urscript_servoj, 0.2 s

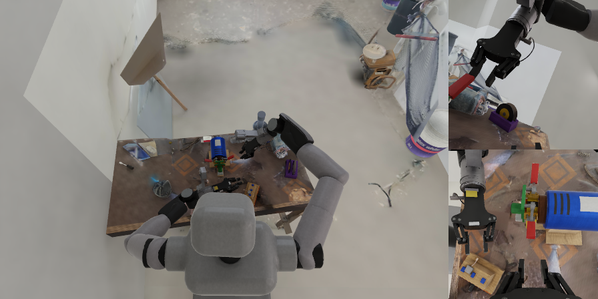R joints 88 32 -101 -61 46 11 68, 507 -62 208, -9 57 -82, 99 12 -2, 23. L joints -16 34 55 -79 -58 -14 -42, 391 -43 136, 31 -95 6, -88 -27 39, 27. Camera -120 -3 1292, 52 3 -85, 1 -100 -3
servoj([1.5339, 0.5536, -1.7685, -1.0706, 0.7950, 0.1985, 1.1804]) # right
rq_move(171) # right
servoj([-0.2833, 0.5859, 0.9620, -1.3838, -1.0098, -0.2469, -0.7291]) # left
rq_move(159) # left

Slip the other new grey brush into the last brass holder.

rq_move(176) # right
servoj([-0.4256, 0.5490, 0.9962, -1.2471, -0.8318, -0.2638, -0.9349]) # left
rq_move(156) # left
